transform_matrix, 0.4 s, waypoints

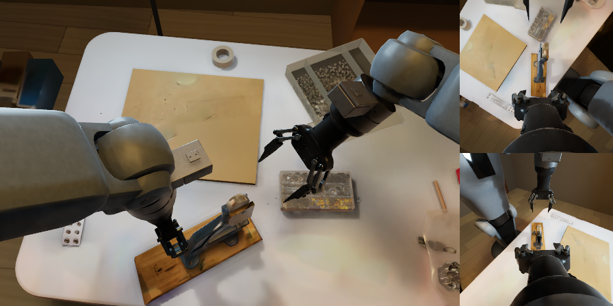R 393 -83 239, -31 57 -76, 85 53 4, 86. L 297 100 212, -1 -1 -100, -85 -52 1, 84. Camera 121 -19 925, 43 2 -90, 5 -100 0
right matrix: -0.427 0.849 -0.311 0.393 0.633 0.527 0.567 -0.083 0.645 0.045 -0.763 0.239; gripper: 0.086
left matrix: 0.522 -0.853 -0.010 0.297 -0.853 -0.522 -0.005 0.100 -0.001 0.011 -1.000 0.212; gripper: 0.084

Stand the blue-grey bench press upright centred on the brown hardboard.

right matrix: -0.423 0.851 -0.310 0.369 0.635 0.523 0.569 -0.047 0.646 0.044 -0.762 0.186; gripper: 0.085
left matrix: 0.519 -0.853 -0.048 0.307 -0.851 -0.521 0.061 0.068 -0.077 0.009 -0.997 0.131; gripper: 0.085
